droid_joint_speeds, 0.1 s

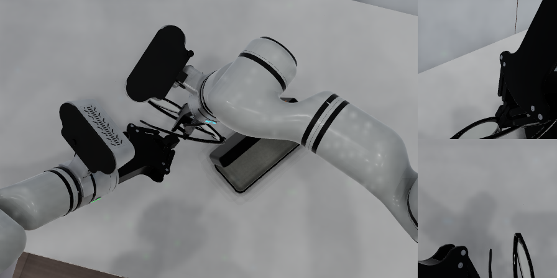R joints 89 110 -134 -48 -106 -63 173, 397 104 151, 18 28 -94, 93 -37 7, 4. L joints 6 -102 113 112 136 44 -159, 350 119 148, 58 -50 -64, -67 -74 -2, 0. Camera 96 19 1034, 29 5 -96, 17 -99 0

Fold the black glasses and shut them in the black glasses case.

[0.01, -0.01, -0.01, 0.00, 0.01, 0.01, 0.00, 1.00, -0.19, -0.01, -0.06, -0.14, -0.03, 0.02, -0.03, 1.00]
